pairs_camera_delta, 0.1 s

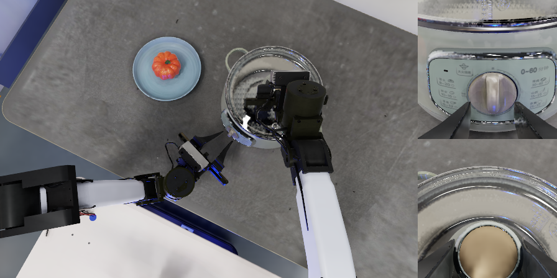R 158 -125 646, 0 -63 78, 100 -1 0, 45. L 38 1 716, 70 -61 36, 68 72 -11, 29. Camera 796, 0 -17 -98

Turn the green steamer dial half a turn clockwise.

R: position x=+0 y=+1 z=+5 rotation rx=-0.6 ry=+0.3 rz=-0.3 grip=-45 | L: position x=+8 y=-5 z=+2 rotation rx=+0.0 ry=+0.4 rz=+0.6 grip=-1
